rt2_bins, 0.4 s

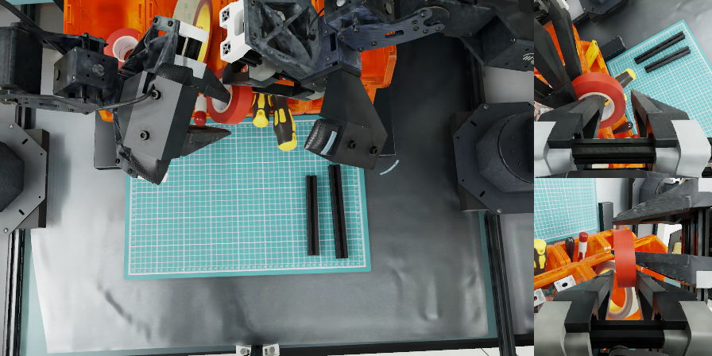R 27 -6 376, -1 70 -72, 1 72 70, 18. L -4 18 353, 0 -70 -71, -87 35 -35, 26. Camera -158 -29 810, 18 0 -98, -4 -100 -1

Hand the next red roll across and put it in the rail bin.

0 129 127 128 128 128 129 255 135 152 148 150 107 104 47
